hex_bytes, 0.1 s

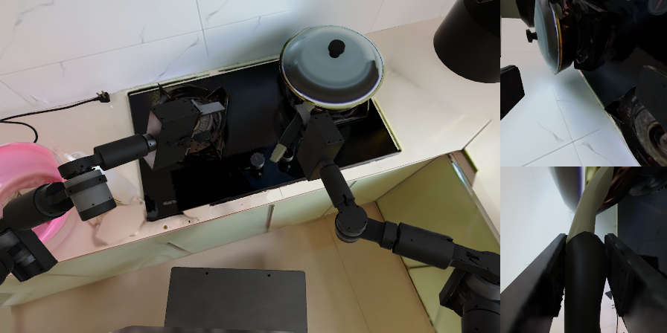R 116 652 409, -28 15 95, -9 98 -19, 24. L -103 604 358, 68 47 56, -38 88 -28, 86. Camera 832, -2 93 37, 100 2 0

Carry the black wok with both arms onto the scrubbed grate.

800800800800800800FFF8018038138017F67FD000
